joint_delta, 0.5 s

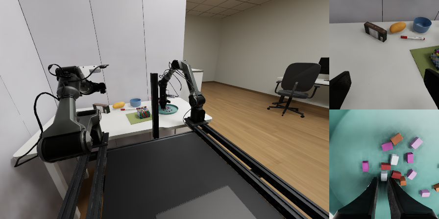R joints 15 122 -74 -2 46 80, 366 -210 16, -2 -1 -100, -90 -44 2, 13. L joints 2 3 -29 -5 63 3, 111 288 272, 86 -9 -51, -7 -100 5, 100. Camera -613 165 442, 85 -34 -39, -37 -93 0

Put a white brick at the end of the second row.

R496503493501505495499
